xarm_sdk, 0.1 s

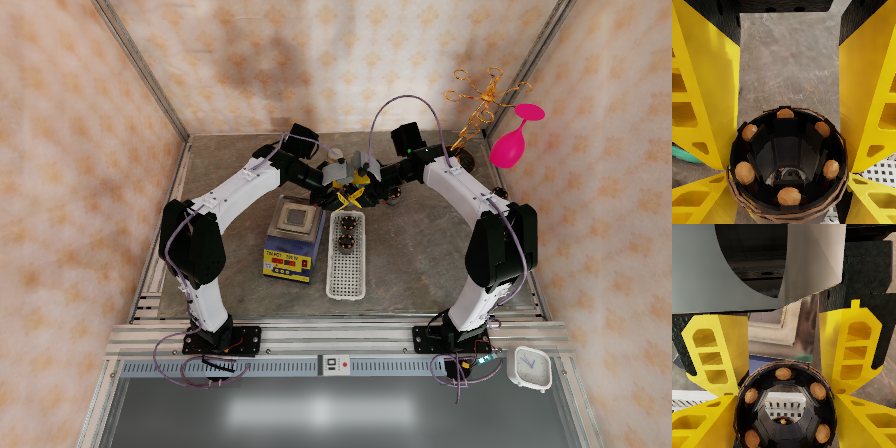R 344 -43 210, -1 86 -51, 100 -1 -3, 50. L 343 -19 191, 1 -77 -64, -100 -1 -1, 49. Camera -115 3 852, 49 0 -87, 0 -100 0
right.set_servo_cartesian([344.2, -42.8, 209.8, -176.2, -59.1, 86.2])
right.set_gripper_position(455)
left.set_servo_cartesian([343.4, -19.2, 191.4, -179.2, -50.4, -90.3])
left.set_gripper_position(452)

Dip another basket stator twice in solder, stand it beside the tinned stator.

right.set_servo_cartesian([343.2, -41.7, 211.7, -177.6, -59.6, 88.1])
right.set_gripper_position(61)
left.set_servo_cartesian([343.2, -19.3, 185.5, -180.7, -49.4, -88.6])
left.set_gripper_position(73)
